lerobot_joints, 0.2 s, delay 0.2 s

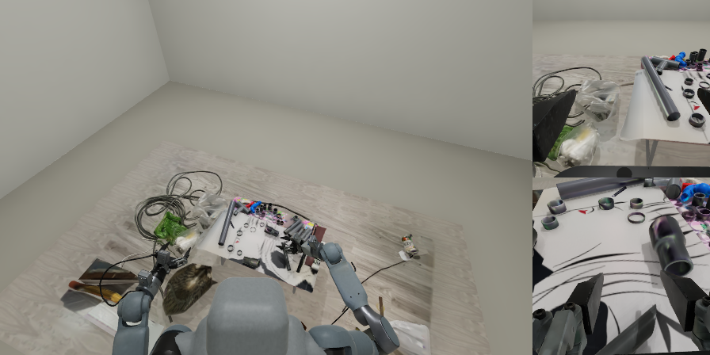R joints -45 43 6 92 28 -18 -48, 530 -130 55, 42 77 -48, 88 -47 0, 53. L joints 100 -63 -73 -134 -39 33 26, 419 336 230, 93 -25 -26, -26 -97 0, 101. Camera -88 -18 1243, 68 -3 -74, 0 -100 3
{"right_j1.pos": -45.4, "right_j2.pos": 43.1, "right_j3.pos": 5.6, "right_j4.pos": 91.6, "right_j5.pos": 27.9, "right_j6.pos": -18.3, "right_j7.pos": -48.0, "right_grip.pos": 52, "left_j1.pos": 99.9, "left_j2.pos": -63.5, "left_j3.pos": -73.3, "left_j4.pos": -133.8, "left_j5.pos": -38.6, "left_j6.pos": 33.4, "left_j7.pos": 26.2, "left_grip.pos": 100}

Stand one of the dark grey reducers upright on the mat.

{"right_j1.pos": -43.6, "right_j2.pos": 43.0, "right_j3.pos": 4.8, "right_j4.pos": 91.6, "right_j5.pos": 26.4, "right_j6.pos": -19.7, "right_j7.pos": -48.1, "right_grip.pos": 51, "left_j1.pos": 99.9, "left_j2.pos": -63.5, "left_j3.pos": -73.3, "left_j4.pos": -133.8, "left_j5.pos": -38.6, "left_j6.pos": 33.4, "left_j7.pos": 26.2, "left_grip.pos": 100}
